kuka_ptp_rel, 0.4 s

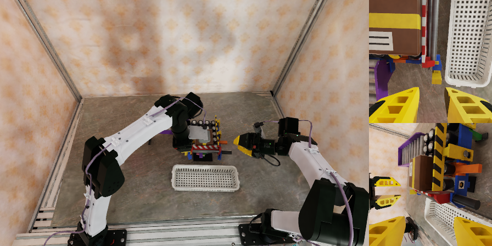R joints -14 75 48 -40 -60 9, 282 -225 185, 39 80 -46, 7 -52 -85, 51. L joints -42 118 115 -75 5 46, 296 -21 180, 9 -21 -97, -99 3 -10, 28. Camera -119 16 833, 62 -4 -78, -5 -100 2

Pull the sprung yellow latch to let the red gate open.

R: PTP_REL {A1 -2.44, A2 -2.05, A3 -5.88, A4 1.71, A5 -0.69, A6 2.55}
R: GRIP(49.8)
L: PTP_REL {A1 0.08, A2 0.00, A3 0.18, A4 -0.12, A5 0.26, A6 0.05}
L: GRIP(27.0)
